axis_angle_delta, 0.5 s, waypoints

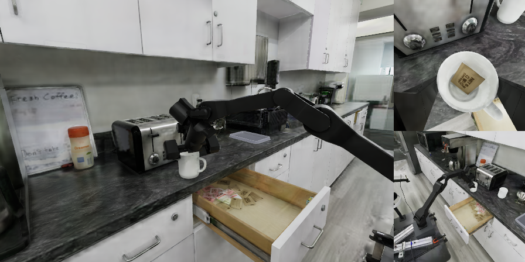R 611 146 75, 65 -21 -73, -30 -95 0, 75. Camera 74 520 325, 77 -60 -23, -62 -79 -3

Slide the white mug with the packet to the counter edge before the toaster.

position: -0.1 0.0 0.2; rotation: -0.12 -0.20 0.97 0.7; gripper: 8.6
